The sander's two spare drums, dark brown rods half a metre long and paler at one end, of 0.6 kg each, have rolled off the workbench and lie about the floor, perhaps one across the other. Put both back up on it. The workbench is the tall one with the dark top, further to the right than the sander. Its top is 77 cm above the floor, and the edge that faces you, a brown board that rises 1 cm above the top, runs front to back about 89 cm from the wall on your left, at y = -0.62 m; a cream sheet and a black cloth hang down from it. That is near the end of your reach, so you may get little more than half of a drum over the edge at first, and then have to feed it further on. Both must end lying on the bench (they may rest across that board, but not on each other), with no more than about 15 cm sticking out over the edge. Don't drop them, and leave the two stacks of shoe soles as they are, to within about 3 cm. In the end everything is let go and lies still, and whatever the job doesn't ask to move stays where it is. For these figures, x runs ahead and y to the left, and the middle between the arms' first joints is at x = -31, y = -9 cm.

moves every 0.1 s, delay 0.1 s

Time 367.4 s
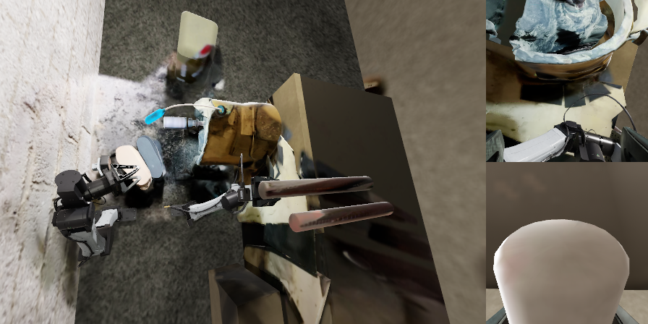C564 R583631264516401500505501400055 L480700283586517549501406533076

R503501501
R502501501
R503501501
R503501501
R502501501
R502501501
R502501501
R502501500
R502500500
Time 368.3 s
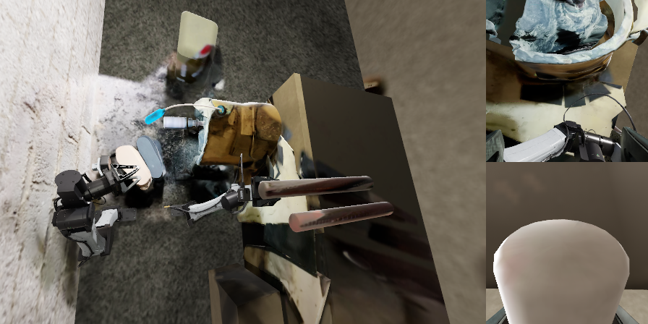C564 R583631264516401500505501400055 L480700283586517549501406533076

hold
hold
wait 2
R508499501
R515497502
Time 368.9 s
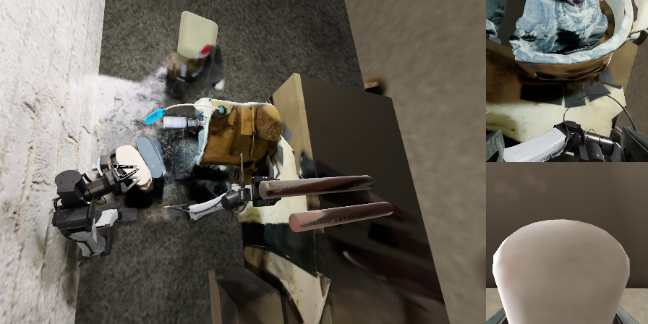C564 R584631264517401500506501400055 L480700283586517549501406533076

R522495502
R527495501500500500490
R532495501
R528493498
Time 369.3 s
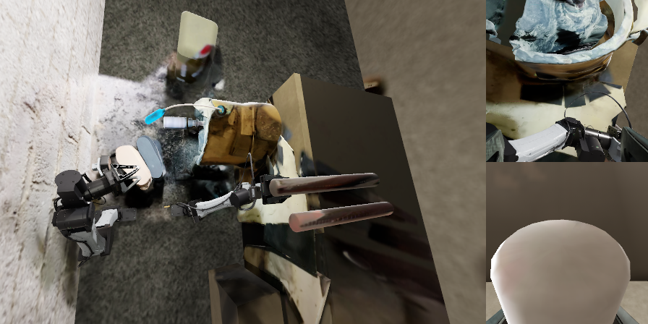C564 R597631267521402501508501400055 L480700283586517549501406533076

R526493497500501497490
R523494496500502497490
R515494496500502496490
R508494495500502496490
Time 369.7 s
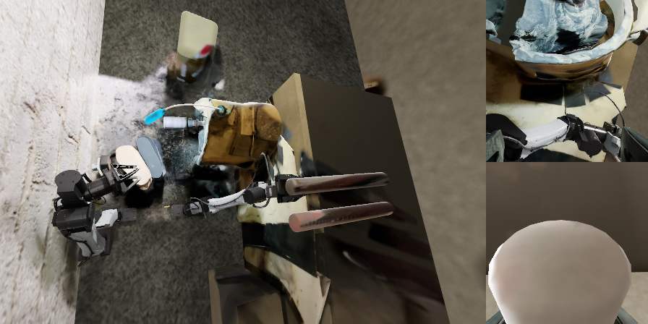C564 R612632268524403501508501400055 L480700283586517549501406533076

R502495495499502495490
R500495495499502496490
R496495496499503496490
R492495497499503496490
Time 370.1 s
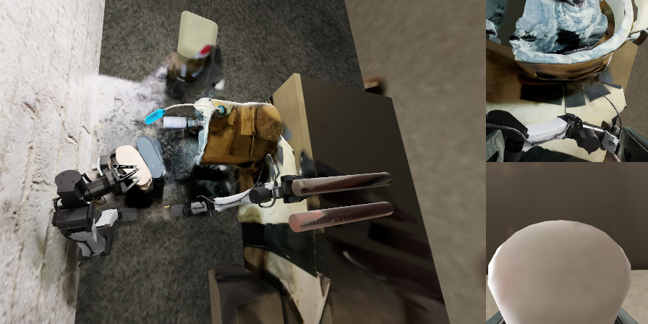C564 R617632267524403500509502400055 L480700283586517549501406533076

R489495497499503496490
R489495497499503496490
R489495497499503496490
R489495497499503496490
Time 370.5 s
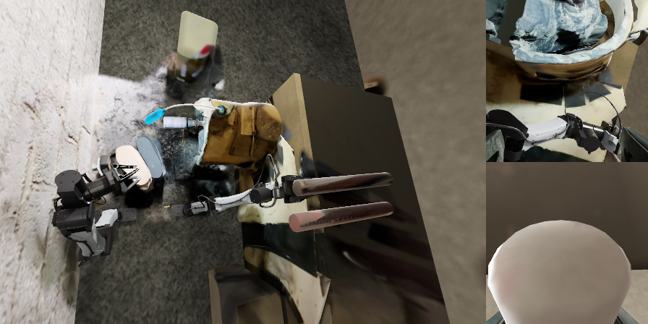C564 R617632267524403500509502400055 L480700283586517549501406533076

R489495497499503496518
R488495497499503496518
R489495498499503497515
R494498501
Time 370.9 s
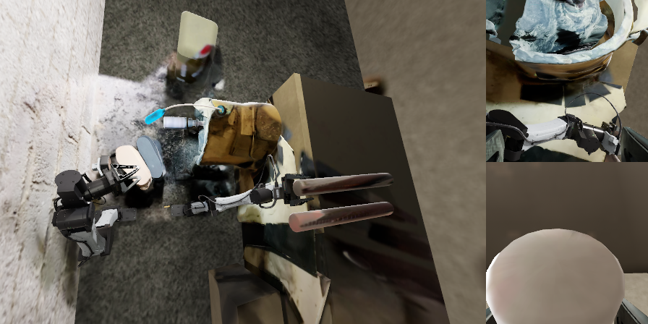C564 R616631266521402500507501400071 L480700283586517549501406533076

R496499501
R497499501
R495503501
R493507500
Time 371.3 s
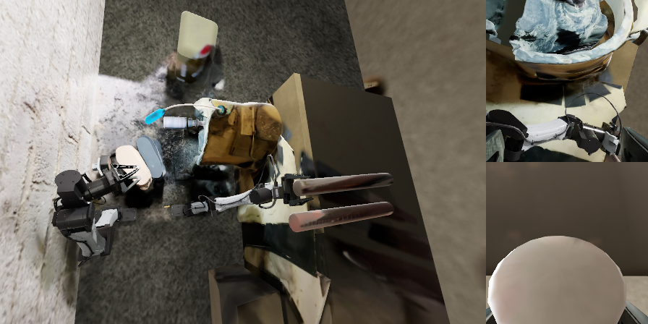C564 R615632266521402501506501400071 L480700283586517549501406533076

R491514500
R487518500
R483523499
R484526499
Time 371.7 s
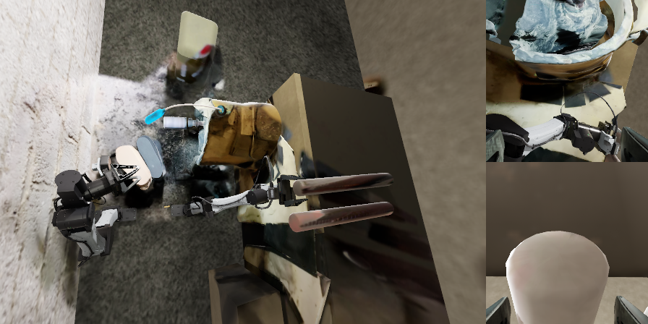C564 R612637265520402500505501400071 L480700283586517549501406533076

R489520501
R492518502
R495518503
R495518503
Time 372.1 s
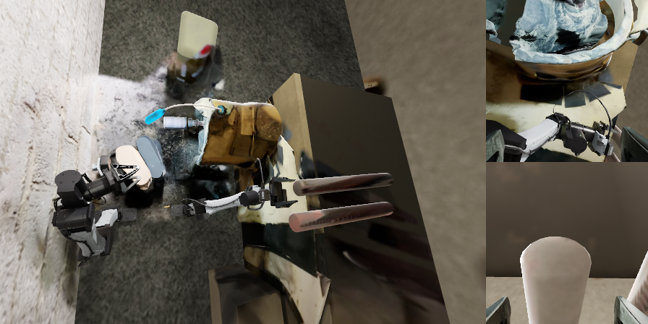C564 R608644265520402500504500400071 L480700283586517549501406533076

R494515503
R495510502
R495508502
R496509502
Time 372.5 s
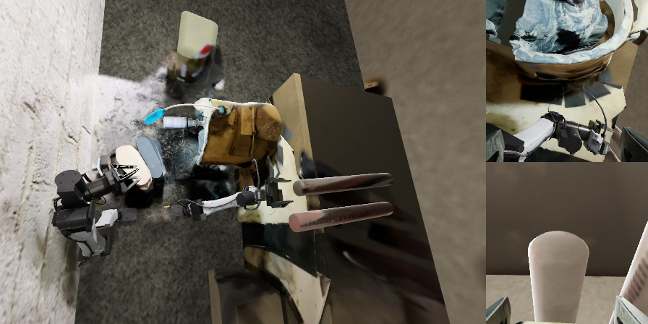C564 R606647265520402501504500400071 L480700283586517549501406533076

R496510502
R496510502
R495510502
R496508502
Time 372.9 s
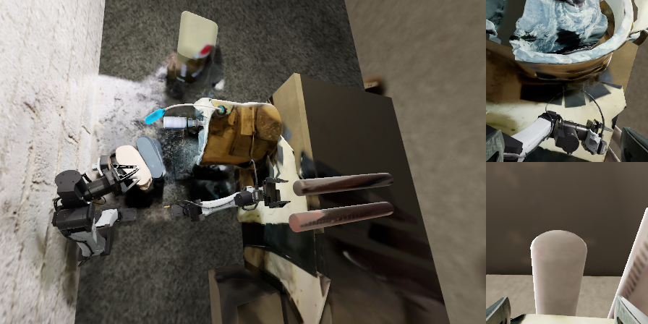C564 R605650265520402501504500400071 L480700283586517549501406533076

R498505502
R499503502
R500503502
R500503502
R500503502
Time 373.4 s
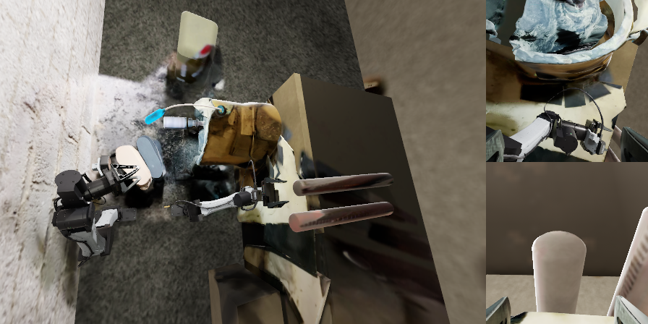C564 R605650265521402501505500400071 L480700283586517549501406533076

R499503502
R499501501
hold
hold
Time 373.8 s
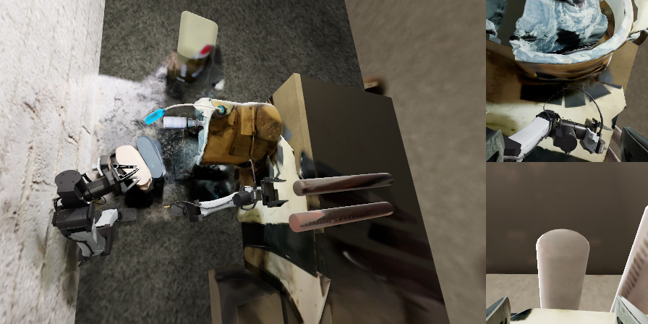C564 R605651265521402501506500400071 L480700283586517549501406533076

hold
hold
hold
hold
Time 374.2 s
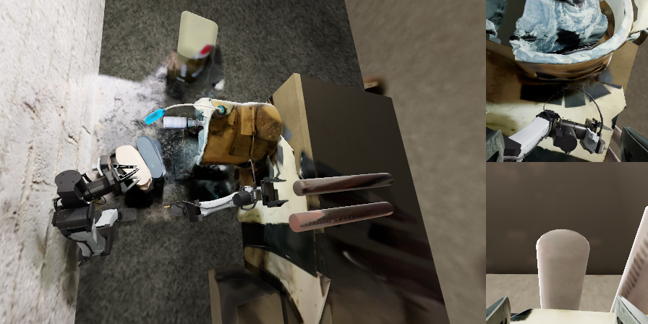C564 R605651266521402501506500400071 L480700283586517549501406533076

hold
hold
hold
hold
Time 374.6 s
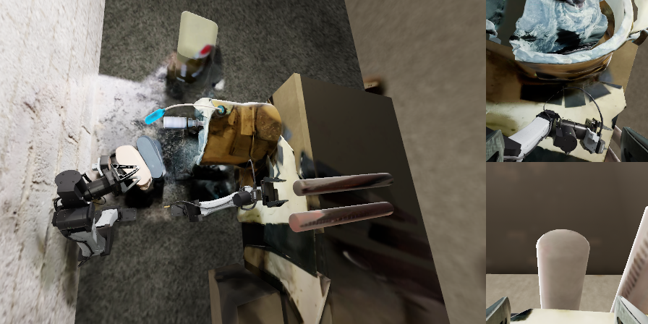C564 R605651266521402501506500400071 L480700283586517549501406533076

hold
hold
hold
hold
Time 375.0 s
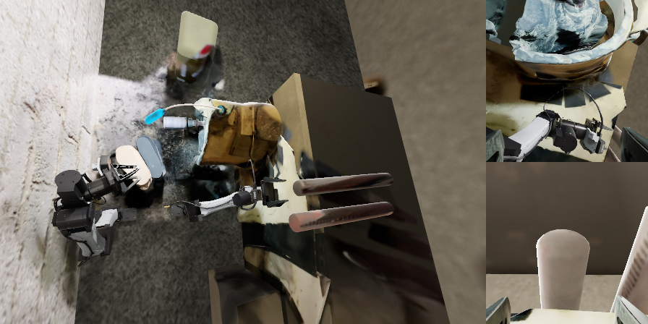C564 R605651266521402501506500400071 L480700283586517549501406533076

done
